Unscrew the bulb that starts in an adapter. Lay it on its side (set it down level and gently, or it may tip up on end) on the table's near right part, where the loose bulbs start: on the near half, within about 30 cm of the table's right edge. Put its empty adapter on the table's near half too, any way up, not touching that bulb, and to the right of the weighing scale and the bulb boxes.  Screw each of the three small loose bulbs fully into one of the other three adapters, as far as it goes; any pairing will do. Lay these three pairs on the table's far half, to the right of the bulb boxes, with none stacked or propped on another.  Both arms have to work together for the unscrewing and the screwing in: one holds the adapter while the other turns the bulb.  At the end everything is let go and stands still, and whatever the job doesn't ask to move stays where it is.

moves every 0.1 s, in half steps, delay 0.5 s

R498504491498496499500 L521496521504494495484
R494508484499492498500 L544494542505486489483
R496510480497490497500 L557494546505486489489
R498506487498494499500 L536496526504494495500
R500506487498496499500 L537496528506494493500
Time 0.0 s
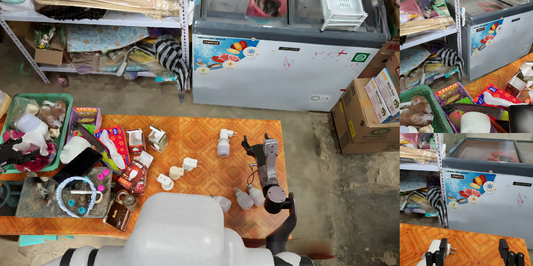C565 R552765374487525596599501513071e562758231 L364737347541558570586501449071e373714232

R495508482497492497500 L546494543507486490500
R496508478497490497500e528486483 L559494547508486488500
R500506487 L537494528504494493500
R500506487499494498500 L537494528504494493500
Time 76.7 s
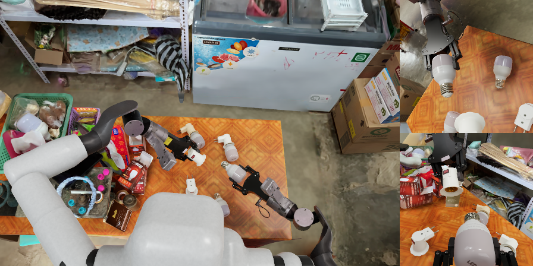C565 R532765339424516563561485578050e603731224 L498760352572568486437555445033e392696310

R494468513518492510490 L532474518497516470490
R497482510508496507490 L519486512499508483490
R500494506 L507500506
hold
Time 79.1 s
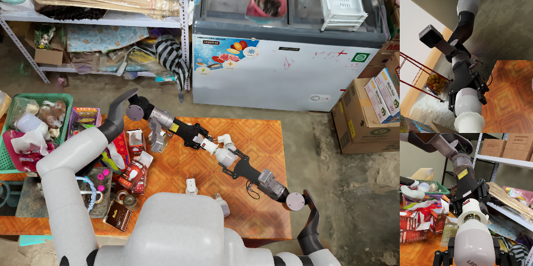C565 R522753348417494556556479580050e598743236 L509750357588536467452575454033e406707317

R496498499471492520500 L503500497
R498498499470492518500
R498498499470492518500
R498498499469492520500
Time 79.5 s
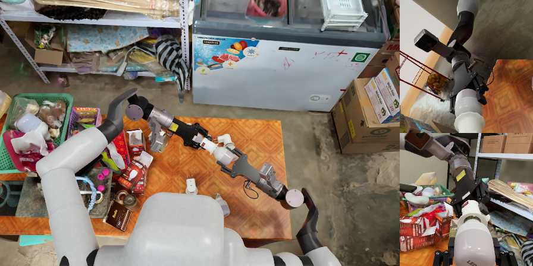C565 R521753349416494554555494583050e598743238 L509750358588536468453575454033e406707317

R498500499469492520500
R498500499469492520500
R498498499471492519500
R498498499471492519500
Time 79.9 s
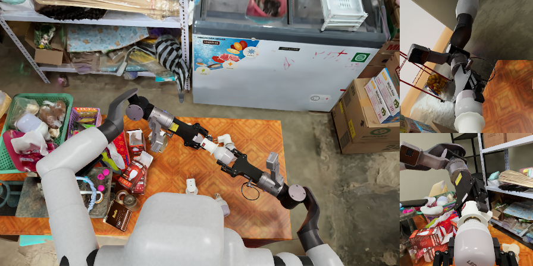C565 R520753349414494551549522585050e599743240 L509750357588535467453575454033e406707317

R498498499469492520500
R498498499469492520500
R498498499469492520500
R498498499469492520500
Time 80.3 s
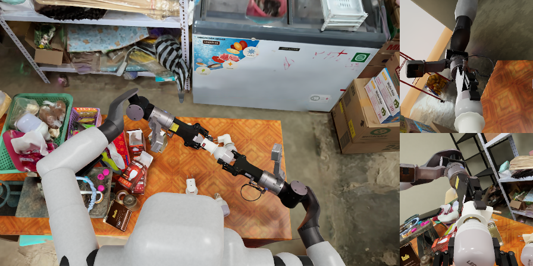C565 R520753349412492548538548579050e599743242 L509750357588535467453575454033e406707317

R500500500469492520500
R500500500469492520500
R500500500469492520500
R500500500471492520500
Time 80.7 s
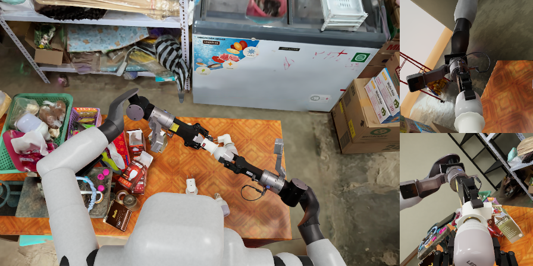C565 R520752349411490544525570566050e599744243 L509750357588535467453575454033e406707317

R500500500469492520500
R500500500469492520500
R500498500470494518500
R500498500469494520500
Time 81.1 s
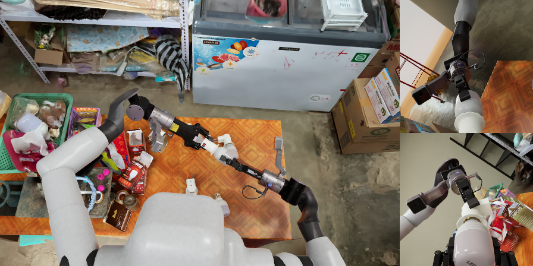C565 R520752348410486541509587548050e598745245 L509750357588535467452575454034e406707317

R500498500469492520500
R500500500469492520500
R500500500469492520506
R498500499482494511500e517488512
